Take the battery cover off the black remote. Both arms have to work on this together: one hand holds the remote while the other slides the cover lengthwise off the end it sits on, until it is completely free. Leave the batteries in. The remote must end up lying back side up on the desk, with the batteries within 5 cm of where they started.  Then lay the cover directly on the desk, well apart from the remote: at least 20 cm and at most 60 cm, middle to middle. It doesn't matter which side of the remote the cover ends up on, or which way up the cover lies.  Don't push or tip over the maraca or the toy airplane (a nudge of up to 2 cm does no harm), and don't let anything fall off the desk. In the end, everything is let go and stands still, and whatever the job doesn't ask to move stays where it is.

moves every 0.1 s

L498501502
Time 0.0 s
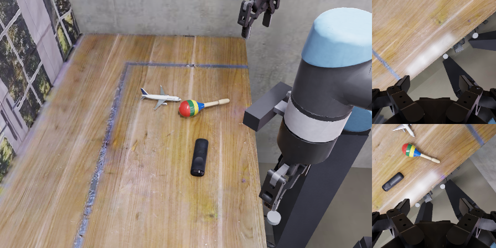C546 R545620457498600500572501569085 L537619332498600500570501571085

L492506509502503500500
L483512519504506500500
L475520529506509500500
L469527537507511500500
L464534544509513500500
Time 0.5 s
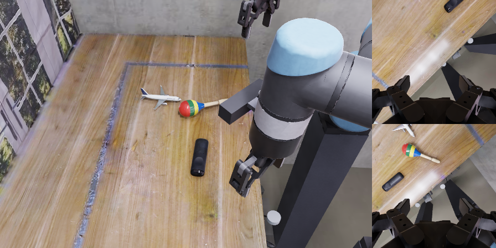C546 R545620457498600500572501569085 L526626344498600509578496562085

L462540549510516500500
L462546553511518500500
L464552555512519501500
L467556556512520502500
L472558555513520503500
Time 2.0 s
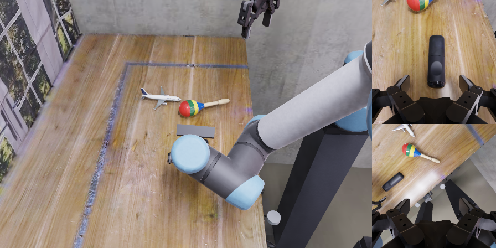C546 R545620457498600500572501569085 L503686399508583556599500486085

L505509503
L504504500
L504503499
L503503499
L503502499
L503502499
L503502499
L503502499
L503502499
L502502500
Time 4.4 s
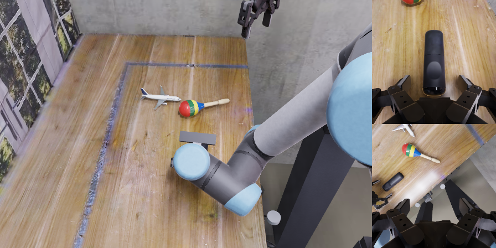C546 R545620457498600500572501569085 L505695402509582557599500484075

L500500500500500500460
L500500500500500500466
L500500500500500500481
L500500500500500500492
L500500500500500500494
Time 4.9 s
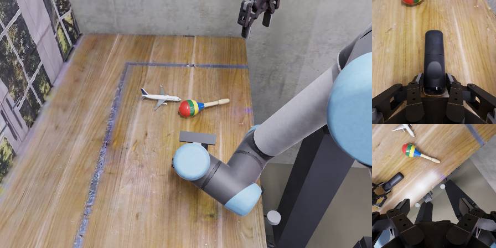C546 R545620457498600500572501569085 L505695402509582557599500484039

L500500500500500500494
L500500500500500500494
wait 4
L500499500
L500497500
L500497500
L499498500
hold
hold
R498501500
R493505499500503500500
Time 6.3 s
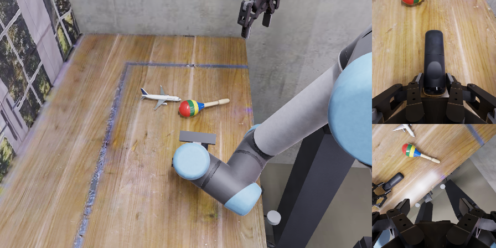C546 R544620457498600500572501569085 L505695402510582557599500484038

R486511498500506500500
R479518497500509500500
R473524495500511500500
R469530492500514499500
R466536488499516499500
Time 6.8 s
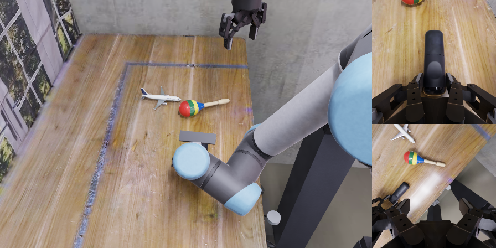C546 R533630455498600500583501555085 L505695403510582557599500484038

R464541484499518499500
R464546479500519500500
R465550475500519499500
R468553472500520499500
R472554469500520499500
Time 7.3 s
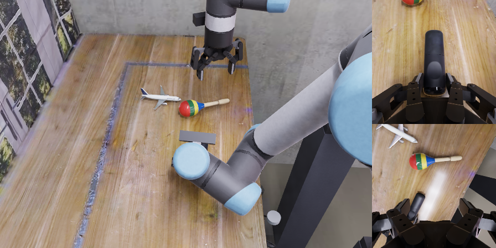C546 R517652445499600500596501527085 L505695403509582557599500484038

R476555467500520500500
R481555466500519500500
R485554466500518499500
R490550466500517499500
R494546469500515499500
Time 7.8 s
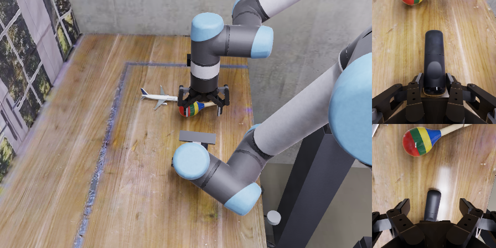C546 R508675430500600500600500498085 L505695402509582557599500484038

R497540473500514500500
R499533478500511500500
R500524483500508500500
R501516489500505499500
R501507495
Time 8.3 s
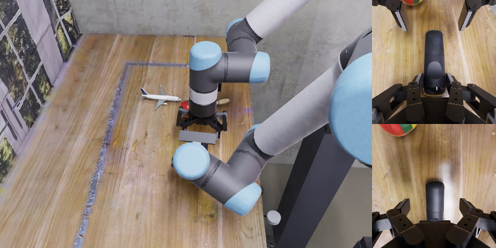C546 R508687422500600500599500484085 L505695402509582557599500484038

R501503498
hold
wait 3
R499507499
R499520499
R500526499500499500500
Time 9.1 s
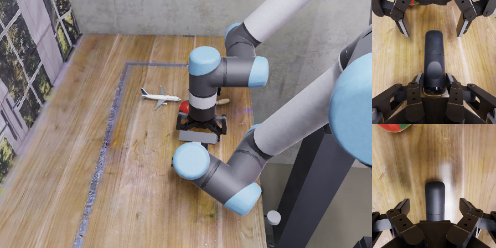C546 R508692422500600500599500484085 L505695402509582557599500484038

R501517499
R501506499
hold
hold
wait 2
R500500500500500500460
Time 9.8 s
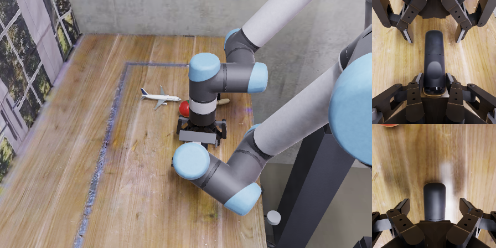C546 R508695421500600500599500484084 L505695402509582557599500484038

R500500500500500500460
R500500500500500500460
R500500500500500500465
R500500500500500500480
R500500500500500500491
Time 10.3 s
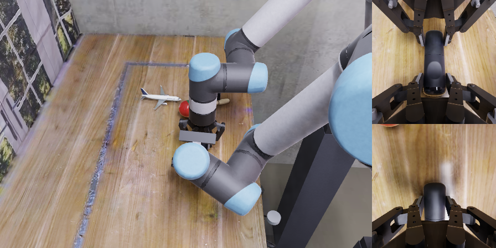C546 R508695421500600500599500484037 L505695402509582557599500484038

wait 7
R501500504
R501500508
R502500511
R501500510
R501499510
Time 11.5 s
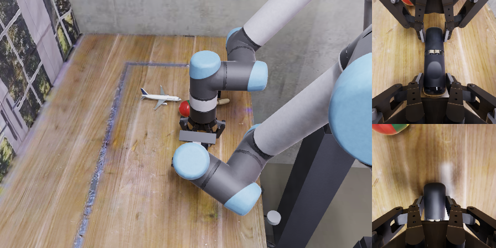C546 R508695424501600500599499484037 L505695403510582557599500484038

R501498511
R502498512
R501498513
R501499513
R501498513
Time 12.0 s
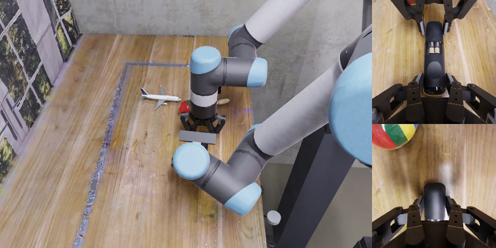C546 R509695429501600500599499484037 L505695402509582557599500484038

R501498512
R501498508
R501498508
R501498509
R501497512
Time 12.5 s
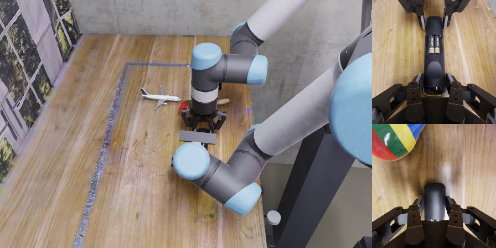C546 R510695433501600500599499484037 L505695402509582557599500484038

R501497512
R501497513
R501498512
R501498511
R500498507
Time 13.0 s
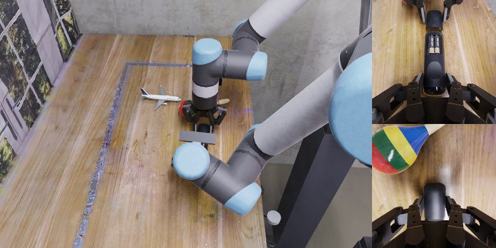C546 R510694438501600500599499484037 L505695402509582557599500484038

R500494506
R500491505
R500488506
R500488506
R499487506
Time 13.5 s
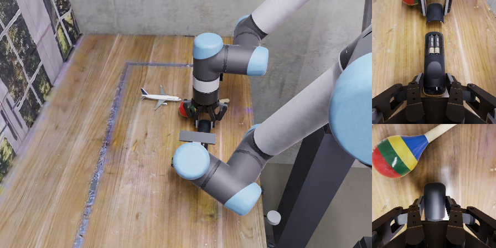C546 R511691439501600500599499484037 L505695402509582557599500484038

R499487506
R499487506
R499490505
R498494503
R498497502
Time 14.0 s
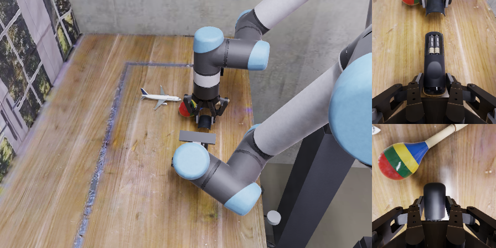C546 R511688441501600500599499484037 L505695402509582557599500484038

R498497502
R498497502
R498498502
R498498502
R498498502
R498498501
R498498501
R499498501
R499498501
R499498501
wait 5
R495500500
R481499498
R462499495
R444501491
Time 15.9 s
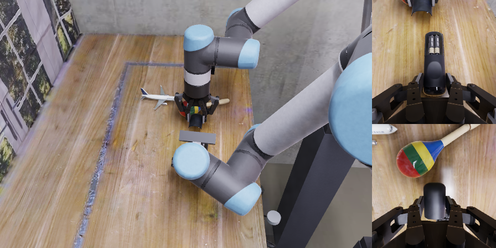C546 R502686441500600500599500484037 L505695402509582557599500484038

R431504486
R423508481
R420511476
R422516473
R427519470
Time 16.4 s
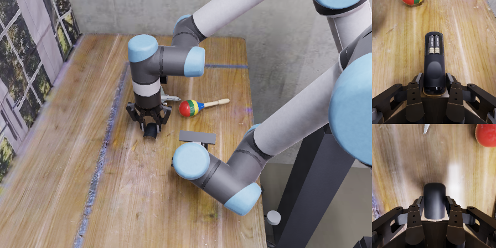C546 R466690432500600500599500484037 L505695402509582557599500484038

R436521469
R448520471
R463518476
R478514484
R492509491
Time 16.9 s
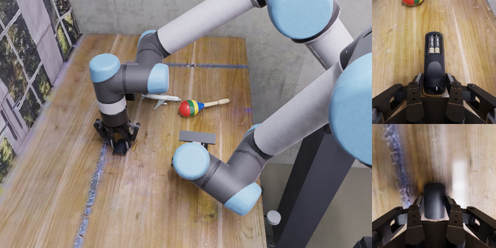C546 R446696423500600500599500484037 L505695402509582557599500484038

R499505496
R502503498
R502503498
R502504498
R501503498
R501503498
R501503498
R502504498
R502504498
R501503498
R501502499
R501502499
R501502499
R501502499
R501502499
R501502499
R501502499
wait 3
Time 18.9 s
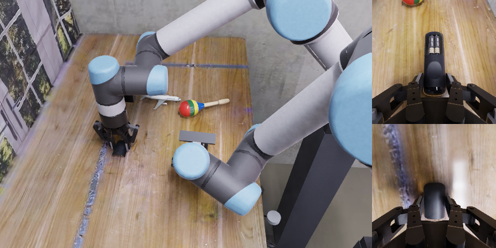C546 R446697422500600500599500484037 L505695403509582557599500484038

R501501500500500500519 L500500500500500500517
R501501500500500500519 L500500500500500500517
R500501500500500500519 L500500500500500500517
R500500500500500500508 L500500500500500500506
hold
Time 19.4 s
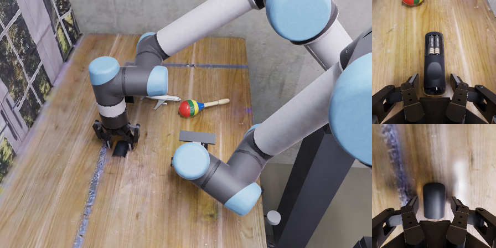C546 R446697422501600500599499484056 L505695403509582557599500484055

hold
R499498500
R499498500
hold
R499498500
R499498500
R499486500500500500506 L500487498500500500507
R499474500500500500506 L500475496500500500507
R499454500500500501528 L498455489500500500528
R499443500500500501523 L497446483500500500523
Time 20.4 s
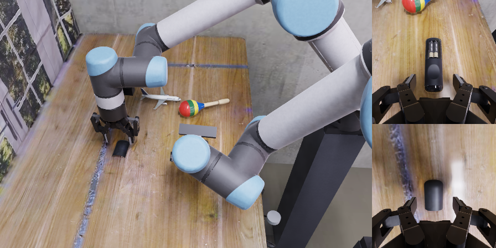C546 R446687422501600500599499484068 L505685400510582556599499484070

R499457500500500501522 L497460486500500501521
R499480500500500500510 L498483494500500501508
R499497500
R499498500
hold
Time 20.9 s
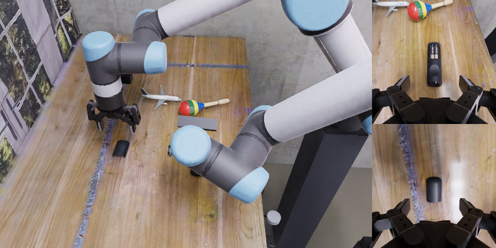C546 R446680422501600500599499484085 L504677398509582557599500484085

hold
hold
hold
hold
hold
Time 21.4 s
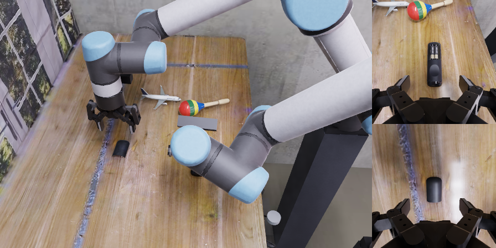C546 R446680422501600500599499484085 L504677398509582557599500484085

hold
hold
hold
hold
hold
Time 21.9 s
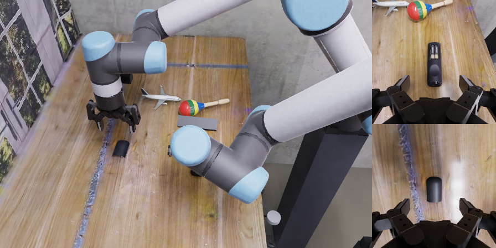C546 R446680422501600500599499484085 L504677398509582556599500484085

done
